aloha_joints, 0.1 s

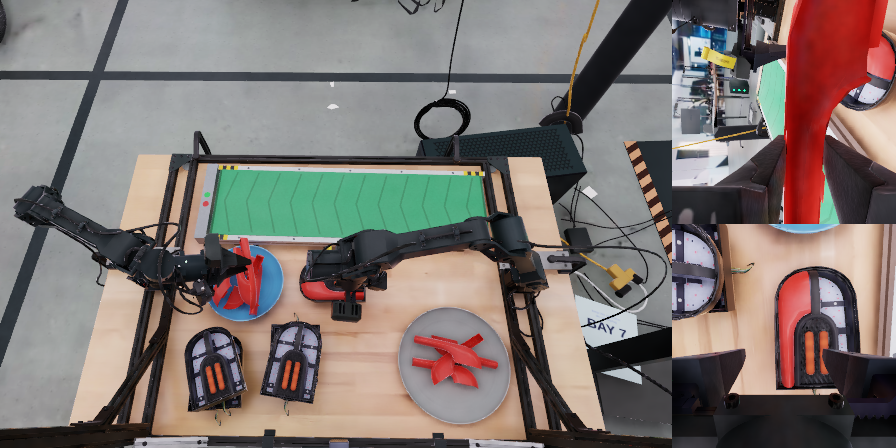R joints 6 123 105 -62 -1 -171, -47 -3 110, -3 21 -98, 100 -5 -4, 79. L joints -25 30 19 -13 -35 68, -13 207 183, 19 -92 -34, -20 31 -93, 20. Camera -299 3 1034, 41 1 -91, 1 -100 0
[-0.442, 0.530, 0.325, -0.222, -0.603, 1.191, 0.24, 0.097, 2.141, 1.824, -1.074, -0.020, -2.986, 0.99]

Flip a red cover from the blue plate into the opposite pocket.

[-0.340, 0.479, 0.279, -0.130, -0.451, 1.412, 0.19, 0.097, 2.141, 1.824, -1.074, -0.020, -2.986, 0.99]
